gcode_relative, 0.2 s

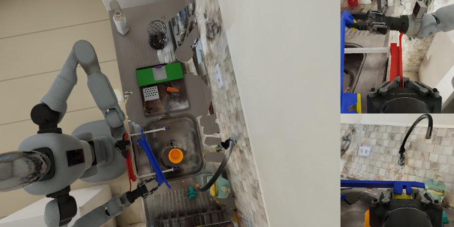R 432 -230 121, 94 32 16, 28 -94 20, 42. L 268 -63 71, -6 -76 -65, -100 0 9, 7. Camera 537 16 1456, 3 9 -100, 98 -19 1

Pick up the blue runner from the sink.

T1 G91 G1 X0.5 Y-0.1 Z-0.3 A-0.1 B0.0 C0.1 S0.0
T2 G91 G1 X-0.4 Y-0.4 Z-4.5 A0.0 B0.0 C0.0 S0.0
